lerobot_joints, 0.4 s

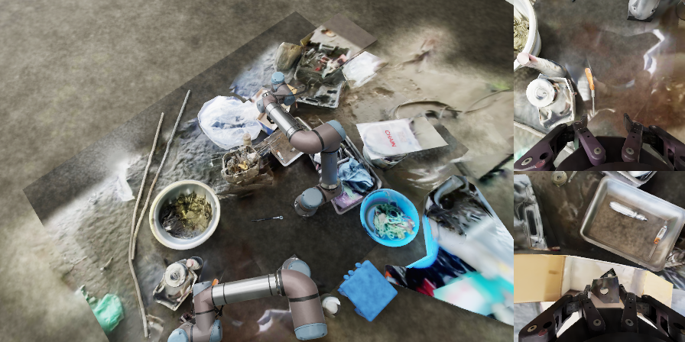R joints -102 -117 -82 -72 90 -34, 342 -789 167, 1 0 -100, 23 97 0, 61. L joints 150 -82 91 -99 -90 -36, 446 547 273, 0 0 -100, -87 50 0, 75. Camera 227 220 1683, 8 -33 -94, -97 -23 0
{"right_j1.pos": -102.3, "right_j2.pos": -117.2, "right_j3.pos": -81.7, "right_j4.pos": -71.6, "right_j5.pos": 90.2, "right_j6.pos": -34.4, "right_grip.pos": 69, "left_j1.pos": 149.6, "left_j2.pos": -81.8, "left_j3.pos": 90.9, "left_j4.pos": -98.6, "left_j5.pos": -89.9, "left_j6.pos": -35.9, "left_grip.pos": 85}

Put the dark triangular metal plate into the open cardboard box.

{"right_j1.pos": -104.3, "right_j2.pos": -126.2, "right_j3.pos": -82.7, "right_j4.pos": -61.5, "right_j5.pos": 90.2, "right_j6.pos": -34.5, "right_grip.pos": 58, "left_j1.pos": 149.6, "left_j2.pos": -81.8, "left_j3.pos": 90.9, "left_j4.pos": -98.6, "left_j5.pos": -89.9, "left_j6.pos": -35.9, "left_grip.pos": 86}
